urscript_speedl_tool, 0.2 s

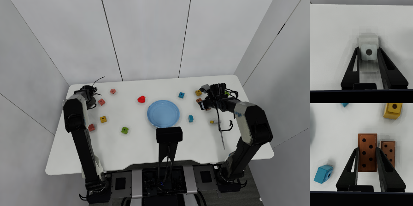R 268 812 555, -28 77 57, 90 0 43, 31. L -493 859 503, -71 71 -5, -8 -1 100, 31. Camera 878, -1 83 56, 100 1 0

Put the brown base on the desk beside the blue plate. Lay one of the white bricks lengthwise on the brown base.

speedl(in_tool([0.033, -0.124, -0.010, 0.29, -0.02, -0.38]), a=5) # right
rq_move(209) # right
speedl(in_tool([0.000, 0.000, 0.000, 0.00, 0.00, 0.00]), a=5) # left
rq_move(208) # left
